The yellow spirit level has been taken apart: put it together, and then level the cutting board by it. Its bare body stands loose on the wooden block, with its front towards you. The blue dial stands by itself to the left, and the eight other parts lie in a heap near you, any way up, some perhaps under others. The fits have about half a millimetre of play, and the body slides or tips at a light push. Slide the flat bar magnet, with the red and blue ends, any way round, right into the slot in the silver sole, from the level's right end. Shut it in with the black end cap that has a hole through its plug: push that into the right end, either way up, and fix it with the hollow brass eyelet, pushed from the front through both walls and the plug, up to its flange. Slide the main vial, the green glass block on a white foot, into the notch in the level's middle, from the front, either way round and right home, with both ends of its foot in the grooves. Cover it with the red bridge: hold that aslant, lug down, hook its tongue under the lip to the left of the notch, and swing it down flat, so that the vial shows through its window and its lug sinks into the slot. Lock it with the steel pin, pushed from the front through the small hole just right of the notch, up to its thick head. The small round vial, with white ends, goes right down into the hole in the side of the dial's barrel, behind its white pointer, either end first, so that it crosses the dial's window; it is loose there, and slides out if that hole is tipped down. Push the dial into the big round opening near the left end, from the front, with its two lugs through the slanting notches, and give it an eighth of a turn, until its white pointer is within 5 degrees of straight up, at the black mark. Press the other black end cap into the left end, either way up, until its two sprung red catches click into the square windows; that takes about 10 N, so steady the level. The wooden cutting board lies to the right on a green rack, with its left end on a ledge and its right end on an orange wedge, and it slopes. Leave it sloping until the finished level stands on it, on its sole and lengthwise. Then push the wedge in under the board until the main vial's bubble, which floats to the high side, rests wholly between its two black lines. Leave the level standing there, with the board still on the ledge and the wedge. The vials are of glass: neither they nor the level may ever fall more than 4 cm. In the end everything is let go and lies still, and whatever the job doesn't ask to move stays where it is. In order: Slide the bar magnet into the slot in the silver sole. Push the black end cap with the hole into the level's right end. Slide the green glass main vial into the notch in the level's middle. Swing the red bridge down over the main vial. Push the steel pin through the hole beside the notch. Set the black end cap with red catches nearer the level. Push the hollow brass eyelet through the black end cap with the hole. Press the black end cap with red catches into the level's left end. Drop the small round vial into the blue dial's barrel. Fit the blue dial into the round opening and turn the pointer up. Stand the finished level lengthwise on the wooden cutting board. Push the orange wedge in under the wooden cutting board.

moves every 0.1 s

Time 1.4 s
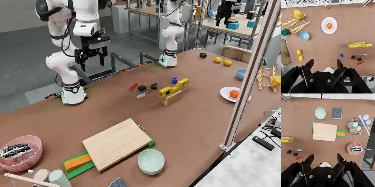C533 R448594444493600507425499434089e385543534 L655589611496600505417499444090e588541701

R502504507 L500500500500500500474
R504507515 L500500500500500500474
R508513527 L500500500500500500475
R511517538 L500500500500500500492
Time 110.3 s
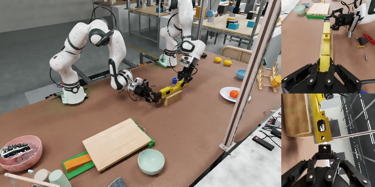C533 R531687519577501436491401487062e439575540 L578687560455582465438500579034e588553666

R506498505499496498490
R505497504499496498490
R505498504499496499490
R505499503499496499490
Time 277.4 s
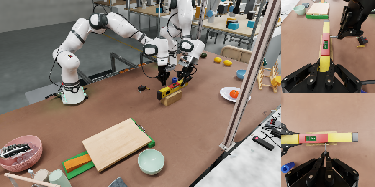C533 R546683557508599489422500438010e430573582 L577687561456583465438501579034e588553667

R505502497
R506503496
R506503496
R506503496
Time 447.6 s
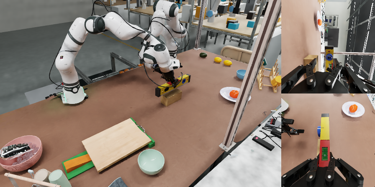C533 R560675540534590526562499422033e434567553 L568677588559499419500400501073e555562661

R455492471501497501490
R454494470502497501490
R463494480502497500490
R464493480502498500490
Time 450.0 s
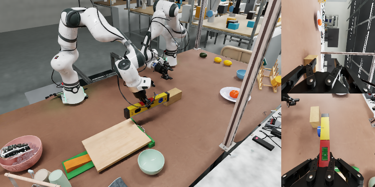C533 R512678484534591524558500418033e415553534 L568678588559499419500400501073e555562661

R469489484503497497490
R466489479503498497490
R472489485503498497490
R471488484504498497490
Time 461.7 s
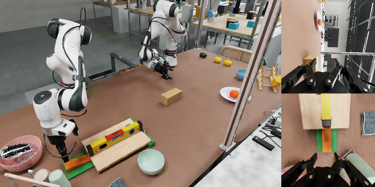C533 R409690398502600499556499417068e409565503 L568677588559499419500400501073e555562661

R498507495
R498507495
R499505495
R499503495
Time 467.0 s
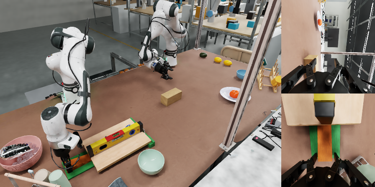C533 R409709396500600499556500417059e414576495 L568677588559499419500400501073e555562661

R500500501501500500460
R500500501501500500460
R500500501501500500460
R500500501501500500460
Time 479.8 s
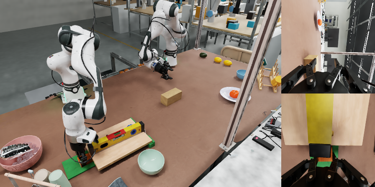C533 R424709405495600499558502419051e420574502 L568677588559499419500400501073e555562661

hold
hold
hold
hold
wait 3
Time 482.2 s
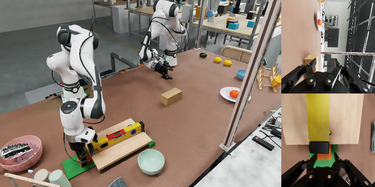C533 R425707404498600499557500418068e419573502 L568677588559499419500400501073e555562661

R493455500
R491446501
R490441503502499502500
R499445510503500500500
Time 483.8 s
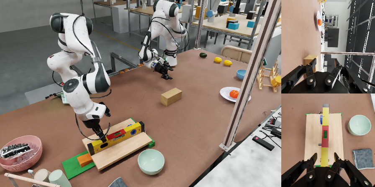C533 R453681421522597513557498418068e410558514 L568677588559499419500400501073e555562661

R526495524507503494500
R523496523507503494500
R522496522507503494500
R519496520506503495500
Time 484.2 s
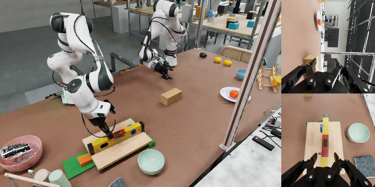C533 R461680427529594517556498417068e410558514 L568677588559499419500400501073e555562661

R516496517505502496500
R512496514505502497500
R509497513505502497500
R507497511504502498500
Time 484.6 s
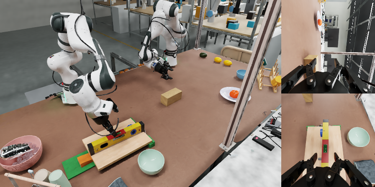C533 R466680430532593519555498417068e410558515 L568677588559499419500400501073e555562661

R507497511504502498500
R507497511504502498500
R508497511504502498500
R506497510504502498500
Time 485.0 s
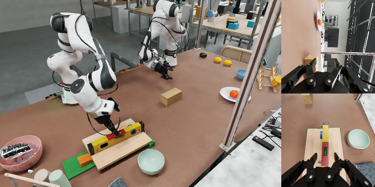C533 R468680431534592520555498416068e410558515 L568677588559499419500400501073e555562661

R503498509504502499500
R501498507503502499500
R500498506503502499500
R500498506503501499500
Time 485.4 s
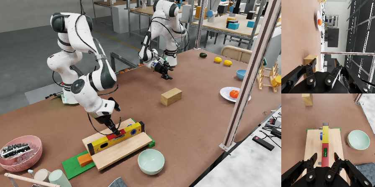C533 R469680432535591521554498416068e410557515 L568677588559499419500400501073e555562661

R499498505
R499498504
R499498503
R500499502
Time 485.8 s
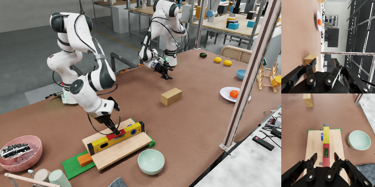C533 R468679433536591522554499416068e409557515 L568677588559499419500400501073e555562661

hold
hold
hold
hold
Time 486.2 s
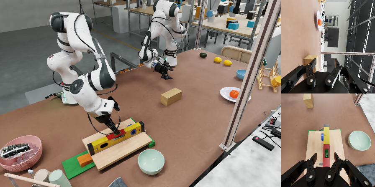C533 R469679433536591523554500416068e409557515 L568677588559499419500400501073e555562661

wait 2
R500496499
R500491499
R500478499
R499467499
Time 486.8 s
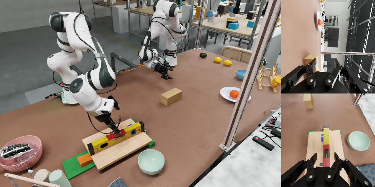C533 R469676434537590523553500415068e408556516 L568677588559499419500400501073e555562661

R498459499
R495455498
R494462497499499503500
R494472497499499504500
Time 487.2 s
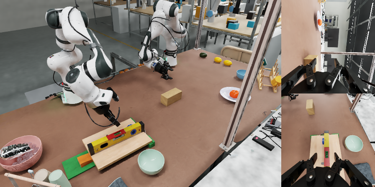C533 R470664434539589523552499415068e403553519 L568677588559499419500400501073e555562661

R495485497498499504500
R495496497498498505500
R495502497498498505500
R495504497499498505500
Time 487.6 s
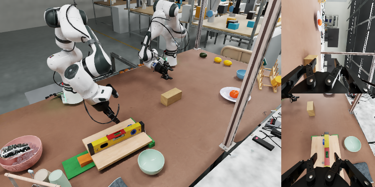C533 R470661434539589523552499415068e402551520 L568677588559499419500400501073e555562661

R495503496499498505500
R495503496499499505500
R497503495499499504500
R499502495
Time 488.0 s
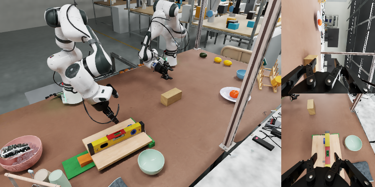C533 R469661434537590523553500415068e402551520 L568677588559499419500400501073e555562661

R500502496
R500503496
R500503497
R500503498
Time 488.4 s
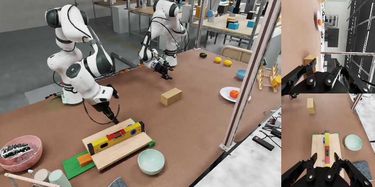C533 R469661433535591523553500415068e403552520 L568677588559499419500400501073e555562661

hold
hold
hold
R500498501
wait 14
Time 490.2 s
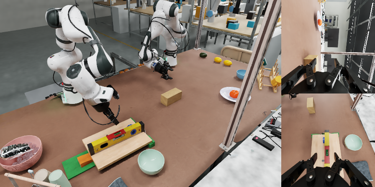C533 R469662433535591523554500416068e403552520 L568677588559499419500400501073e555562661

hold
hold
hold
hold
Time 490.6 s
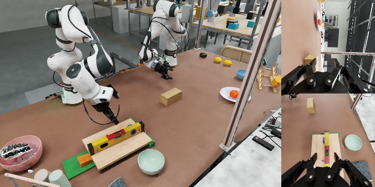C533 R469661433535591523554500416068e403552520 L568677588559499419500400501073e555562661

done
